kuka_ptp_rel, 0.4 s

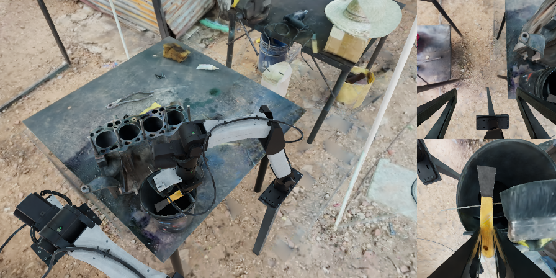R joints 59 112 118 -86 -2 -15, 197 34 212, 5 17 -98, 96 -28 0, 22. L joints 12 78 99 -84 6 10, 281 352 308, 47 0 -88, 0 -100 0, 98. Camera -174 332 1052, 41 -47 -78, -75 -66 0

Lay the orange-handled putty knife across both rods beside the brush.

R: PTP_REL {A1 0.08, A2 -0.08, A3 -0.19, A4 0.11, A5 0.05, A6 0.12}
R: GRIP(0.0)
